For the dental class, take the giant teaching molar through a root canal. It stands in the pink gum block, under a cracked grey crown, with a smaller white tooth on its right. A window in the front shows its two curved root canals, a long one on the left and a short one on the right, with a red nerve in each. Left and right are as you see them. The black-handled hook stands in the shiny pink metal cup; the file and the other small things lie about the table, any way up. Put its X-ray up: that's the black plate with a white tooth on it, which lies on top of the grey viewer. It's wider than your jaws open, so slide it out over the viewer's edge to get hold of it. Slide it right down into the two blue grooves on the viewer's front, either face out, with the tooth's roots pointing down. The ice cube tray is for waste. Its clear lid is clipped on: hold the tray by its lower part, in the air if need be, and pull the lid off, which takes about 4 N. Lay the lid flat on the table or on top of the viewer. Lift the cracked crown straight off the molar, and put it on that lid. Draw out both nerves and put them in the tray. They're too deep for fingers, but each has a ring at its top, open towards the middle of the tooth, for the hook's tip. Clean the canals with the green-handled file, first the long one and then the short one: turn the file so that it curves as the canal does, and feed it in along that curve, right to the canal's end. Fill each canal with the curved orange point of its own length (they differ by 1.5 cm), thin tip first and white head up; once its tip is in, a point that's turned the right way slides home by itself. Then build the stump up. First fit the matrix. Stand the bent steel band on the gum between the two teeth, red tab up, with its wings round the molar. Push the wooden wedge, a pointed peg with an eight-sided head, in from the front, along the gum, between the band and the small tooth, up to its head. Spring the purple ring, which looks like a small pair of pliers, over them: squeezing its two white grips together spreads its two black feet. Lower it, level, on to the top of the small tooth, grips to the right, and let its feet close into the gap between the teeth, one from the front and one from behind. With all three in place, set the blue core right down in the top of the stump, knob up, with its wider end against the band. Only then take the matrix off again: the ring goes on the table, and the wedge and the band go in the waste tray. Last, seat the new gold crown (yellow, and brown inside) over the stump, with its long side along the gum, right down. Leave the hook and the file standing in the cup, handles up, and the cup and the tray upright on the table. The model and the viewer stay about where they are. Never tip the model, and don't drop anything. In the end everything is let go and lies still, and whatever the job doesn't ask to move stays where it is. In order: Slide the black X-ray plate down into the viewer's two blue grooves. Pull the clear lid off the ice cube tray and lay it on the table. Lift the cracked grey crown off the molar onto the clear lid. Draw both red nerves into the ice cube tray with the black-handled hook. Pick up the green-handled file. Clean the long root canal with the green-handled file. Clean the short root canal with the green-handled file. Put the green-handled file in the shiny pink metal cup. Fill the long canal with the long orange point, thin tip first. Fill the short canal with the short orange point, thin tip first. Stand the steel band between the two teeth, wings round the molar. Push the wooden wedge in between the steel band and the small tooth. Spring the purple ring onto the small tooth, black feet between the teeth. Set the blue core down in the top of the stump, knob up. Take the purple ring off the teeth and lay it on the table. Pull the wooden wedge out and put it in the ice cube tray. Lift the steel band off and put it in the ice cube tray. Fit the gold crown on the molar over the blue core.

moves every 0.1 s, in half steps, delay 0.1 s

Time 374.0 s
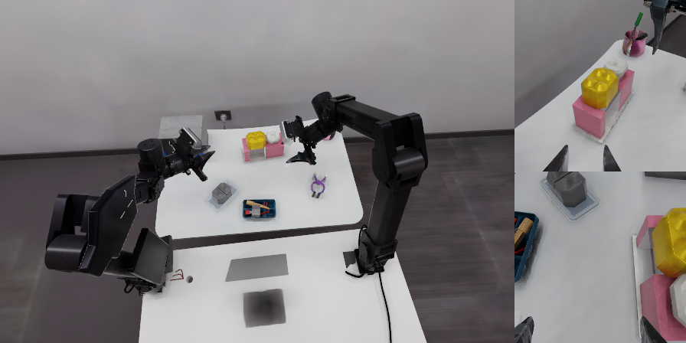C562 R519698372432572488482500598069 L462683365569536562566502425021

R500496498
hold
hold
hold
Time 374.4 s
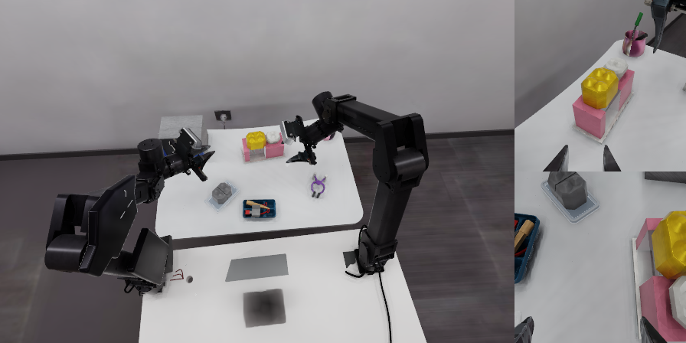C562 R519697372432572488482500598069 L462683365569536562566502425021

hold
hold
hold
hold
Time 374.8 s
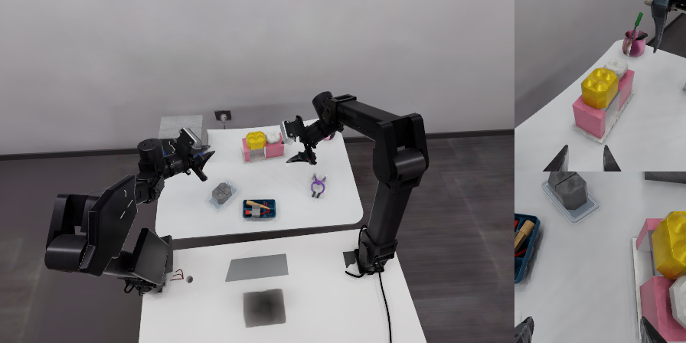C562 R519697371432572488482500598069 L462683365569536562566502425021

hold
hold
hold
hold
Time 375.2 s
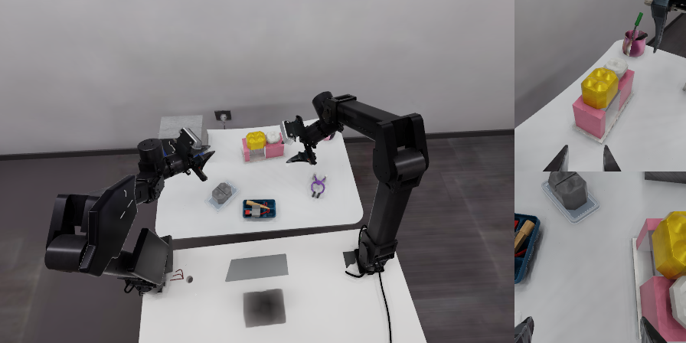C562 R519697371432572488482500598069 L462683365569536562566502425021

hold
hold
hold
hold
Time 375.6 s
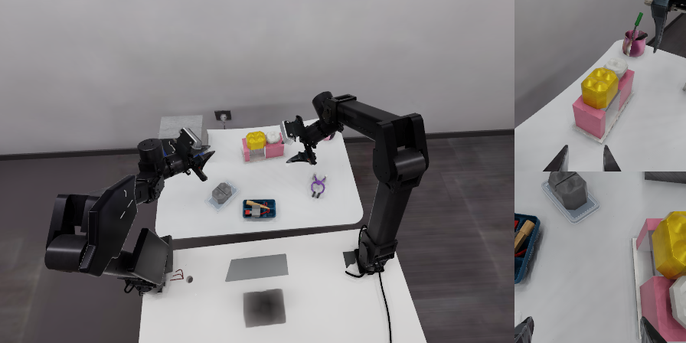C562 R519697371432572488482500598069 L462683365569536562566502425021

done
